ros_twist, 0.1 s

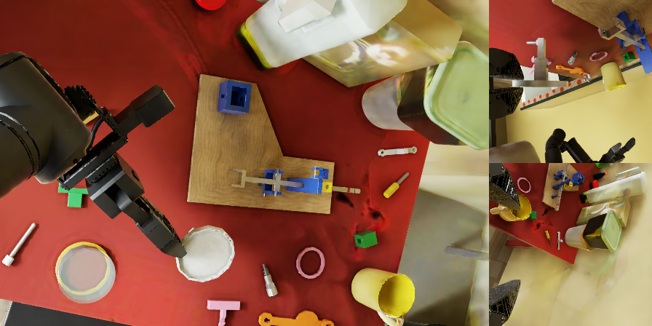R 273 -443 312, 75 31 -59, 39 -92 2, 92. L 315 117 114, -44 -86 -24, -33 -9 94, 9. Camera 366 336 868, 12 -35 -93, 28 -89 37

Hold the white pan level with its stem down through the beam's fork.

right_twist: {linear: {x: 0.000, y: 0.000, z: 0.000}, angular: {x: 0.00, y: 0.00, z: 0.00}}
right_gripper: {position: 0.092}
left_twist: {linear: {x: 0.106, y: 0.090, z: -0.002}, angular: {x: -0.10, y: 0.27, z: 0.73}}
left_gripper: {position: 0.000}
